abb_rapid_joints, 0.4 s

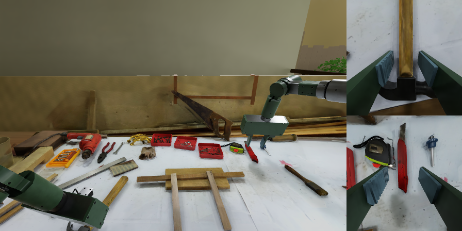R joints 27 71 -36 -53 113 68 36, 782 -367 71, 38 -5 -92, -14 -99 0, 52. L joints -45 60 24 -143 -85 63 -100, 456 218 22, 46 -11 -88, -23 -97 0, 43. Torso joints 398. Base. Camera 125 0 429, 95 0 -32, 0 -100 0
T_ROB_R: MoveAbsJ [27.1,71.1,-35.5,-53.0,113.0,68.0,35.6], vmax, fine, tool0;
T_ROB_R: g_MoveTo 52.4;
T_ROB_L: MoveAbsJ [-45.1,60.5,24.0,-142.8,-84.7,63.0,-99.7], vmax, fine, tool0;
T_ROB_L: g_MoveTo 42.5;
Set_torso [397.5];
Set_base [0.0,0.0,0.0];

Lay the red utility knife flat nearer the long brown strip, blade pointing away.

T_ROB_R: MoveAbsJ [25.4,69.9,-36.8,-58.2,110.8,63.6,39.0], vmax, fine, tool0;
T_ROB_R: g_MoveTo 46.7;
T_ROB_L: MoveAbsJ [-53.0,57.0,20.1,-137.1,-99.0,64.9,-87.8], vmax, fine, tool0;
T_ROB_L: g_MoveTo 47.3;
